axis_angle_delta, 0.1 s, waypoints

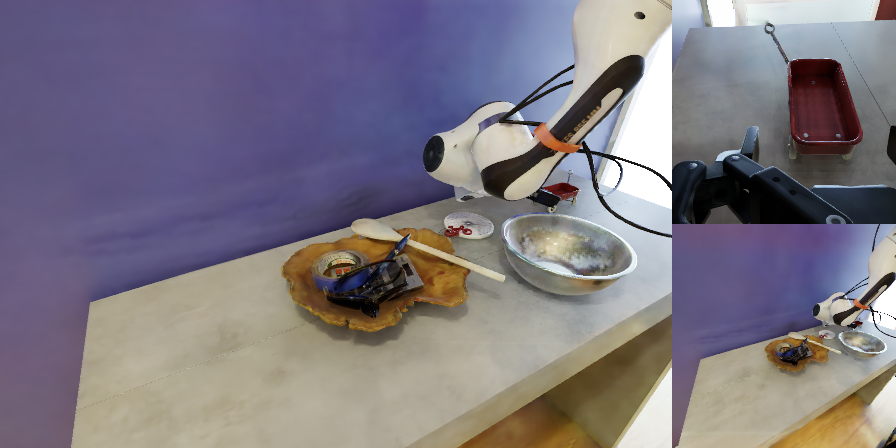R 579 -27 41, -15 -89 -43, -99 17 0, 88. Camera 166 753 424, 74 -42 -52, -51 -86 -3

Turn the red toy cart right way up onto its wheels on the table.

position: -0.1 1.7 5.9; rotation: 0.99 0.04 0.10 1.0; gripper: 8.7
